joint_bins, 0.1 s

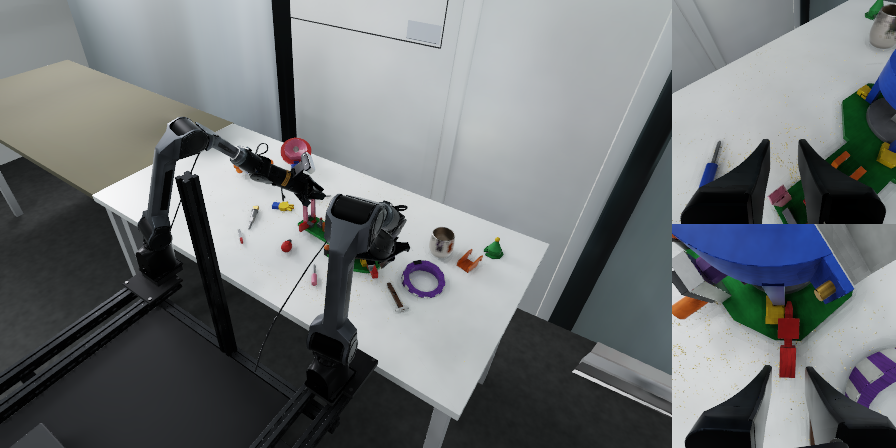R joints 10 104 -56 20 38 -55, 341 -197 62, 18 21 -96, 76 -65 0, 26. L joints -16 111 -60 55 -21 -33, 466 97 111, 67 -47 -58, -64 -76 -11, 23. Camera -458 -636 948, 63 45 -63, 59 -81 1

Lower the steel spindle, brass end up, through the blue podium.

128 128 128 128 128 128 68 130 127 126 125 135 128 58
